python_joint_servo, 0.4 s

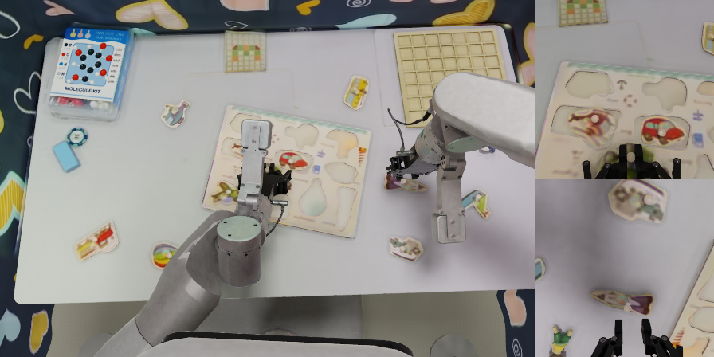R joints 91 49 -116 -99 -26 -39 55, 371 -230 56, -1 0 -100, -8 100 0, 21. L joints 3 10 41 -116 -50 45 60, 382 25 38, 69 -13 -72, -10 -99 9, 8. Camera 135 13 839, 28 1 -96, 1 -100 -1
right.servo_j([1.592, 0.863, -2.028, -1.736, -0.455, -0.681, 0.963])
right.gripper.move(0.021)
left.servo_j([0.054, 0.175, 0.712, -2.028, -0.874, 0.793, 1.043])
left.gripper.move(0.008)

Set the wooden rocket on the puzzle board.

right.servo_j([1.579, 0.887, -2.031, -1.756, -0.560, -0.727, 0.904])
right.gripper.move(0.022)
left.servo_j([0.055, 0.174, 0.711, -2.028, -0.872, 0.794, 1.042])
left.gripper.move(0.000)
